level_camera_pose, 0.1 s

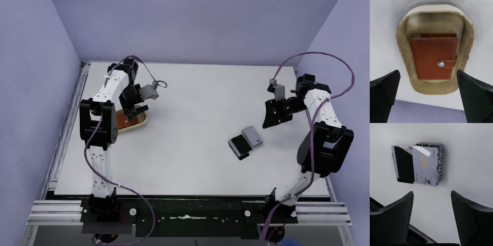R 379 838 502, -48 85 21, 82 34 46, 54. L -219 889 586, 9 99 5, 36 1 -93, 83. Camera 957, 3 86 51, 100 -4 0
R595710376452585521582534546054 L445722396509599505536501407083

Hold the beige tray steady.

L441708386509600502536499407083
